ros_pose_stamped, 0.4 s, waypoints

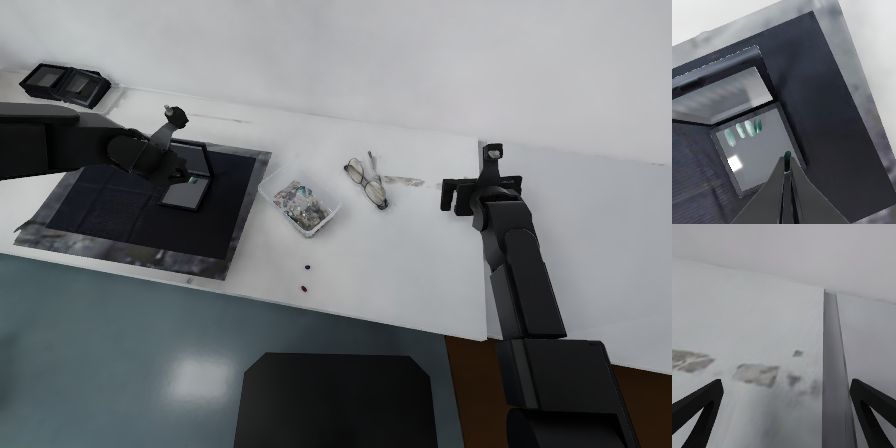R 601 -266 60, 82 -8 -56, -1 -99 14, 99. L 584 335 78, 29 -21 -93, -53 -85 3, 4. Base. Camera 217 25 580, 47 -1 -88, 2 -100 2
right_pose: {position: {x: 0.6007, y: -0.2662, z: 0.0598}, orientation: {x: 0.883, y: 0.029, z: 0.464, w: 0.062}}
right_gripper: {position: 0.0988}
left_pose: {position: {x: 0.5841, y: 0.3352, z: 0.0784}, orientation: {x: 0.946, y: -0.268, z: 0.173, w: 0.064}}
left_gripper: {position: 0.0043}
base: {forward: 0.0000, left: 0.0000, turn_left: 0.000}

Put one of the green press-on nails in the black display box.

right_pose: {position: {x: 0.6007, y: -0.2661, z: 0.0598}, orientation: {x: 0.883, y: 0.028, z: 0.464, w: 0.062}}
left_pose: {position: {x: 0.5863, y: 0.3812, z: 0.0365}, orientation: {x: 0.949, y: -0.256, z: 0.173, w: 0.057}}
left_gripper: {position: 0.0000}
